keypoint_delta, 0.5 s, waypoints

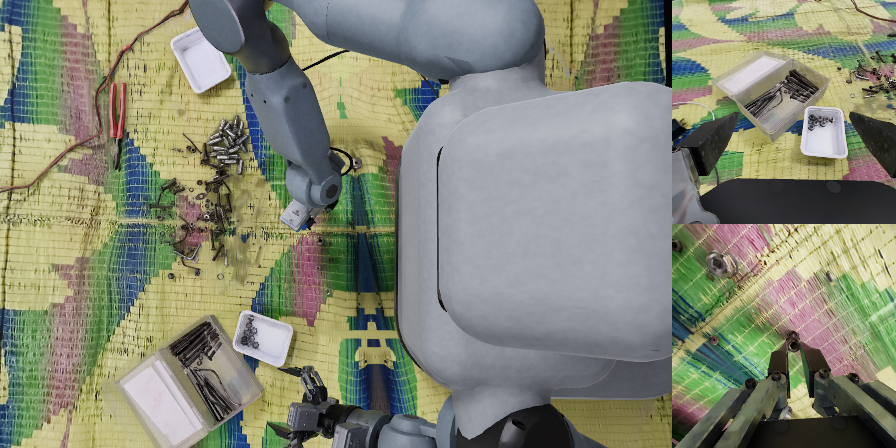R -36 1324 131, 0 100 0, -82 0 58, 13. L -118 1135 -262, -79 59 14, 18 1 98, 101. Camera 1358, 0 100 6, 100 0 0

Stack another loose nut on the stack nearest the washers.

R500495499511500493490499509 L500500500
